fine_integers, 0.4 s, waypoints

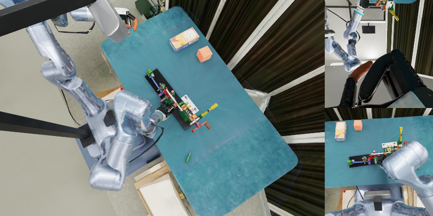R 388 -56 163, 97 -23 -3, -2 6 -100, 9, tips -33 97 107, -57 108 136, -43 77 79, -57 76 66, -73 78 56. L 332 305 402, 11 -99 -3, 99 11 1, 23, tips 13 95 118, 35 122 141, 30 83 80, 44 81 69, 59 84 56. Camera 197 -224 1051, 12 20 -97, 87 -50 0
38764,-5607,16268,-10630,14216,-13219,924,-3260,9717,10740,-5686,10758,13619,-4263,7705,7872,-5692,7618,6614,-7256,7809,5641,33242,30511,40174,11527,12756,-11132,2339,1284,9482,11791,3480,12161,14085,2997,8345,7975,4444,8142,6928,5855,8427,5629

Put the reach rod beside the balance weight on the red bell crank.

38803,-5599,16300,-10624,14210,-13215,1841,-3334,9662,10873,-5712,10887,13674,-4263,7705,7872,-5692,7618,6614,-7255,7810,5640,33249,30511,40176,11543,12746,-11143,2775,1255,9533,11707,3479,12149,14082,2997,8345,7974,4441,8143,6923,5854,8427,5628
